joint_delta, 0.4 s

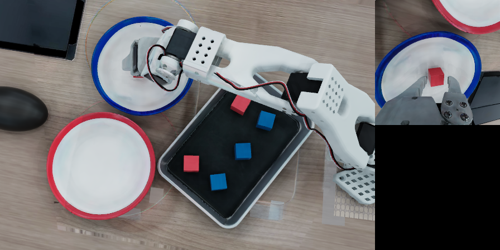R joints 13 43 -33 60 26, 315 -70 29, 33 -9 -94, 93 20 31, 28. Camera 211 122 666, 4 -19 -98, -98 -19 0

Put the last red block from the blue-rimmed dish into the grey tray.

R492518467514504479
